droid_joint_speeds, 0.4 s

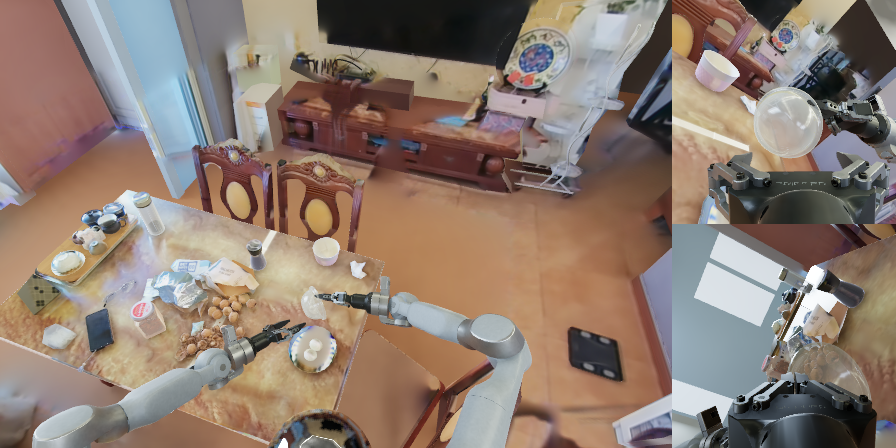R joints -161 -57 83 70 142 -14 -44, 605 15 209, 28 94 -17, 36 -27 -89, 3. L joints 14 -25 60 -99 -108 -4 18, 535 82 170, 58 -77 -24, -48 -57 67, 101. Camera -50 -9 1263, 68 -4 -73, -4 -100 1

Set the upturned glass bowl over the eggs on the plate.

[0.00, 0.01, -0.11, -0.01, 0.33, -0.12, -0.20, 1.00, 0.09, -0.16, -0.04, 0.30, -0.04, -0.18, 0.42, 0.00]
